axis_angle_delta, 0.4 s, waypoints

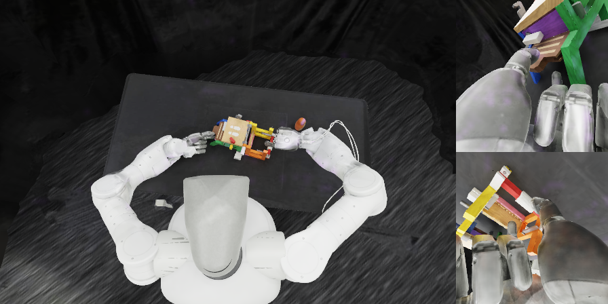R 458 -219 84, 33 25 -91, -24 -91 -33, 40, tips -48 -71 200, -46 -120 200, -24 -78 98, -3 -82 92, 18 -87 80. L 500 59 58, 24 -97 1, 0 -1 -100, 37, tips -47 71 198, -47 117 199, -25 75 101, -5 78 96, 15 80 86. Camera 42 -27 1288, 30 1 -96, 2 -100 -1

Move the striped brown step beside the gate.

right rotation: 0.17 0.53 -0.83 0.1; gripper: 4.3; thumb: 0.0 0.0 0.0; index: 0.0 0.1 0.0; ring: 0.0 0.0 0.0
left position: 0.4 -0.9 0.1; rotation: -0.28 -0.62 0.73 0.2; gripper: 3.6; thumb: 0.0 -0.1 0.0; index: 0.0 0.0 0.0; little: 0.0 0.0 0.0
